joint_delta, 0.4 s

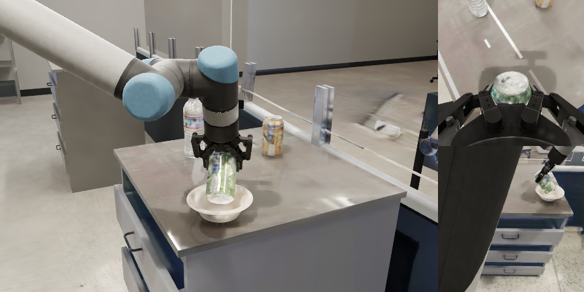R joints -213 -52 81 -119 -65 -89, 722 -182 96, 23 35 -91, 83 -56 -1, 63. Camera 296 -971 476, 44 83 -35, 89 -46 0

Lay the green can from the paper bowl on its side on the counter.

R500474478543500500500
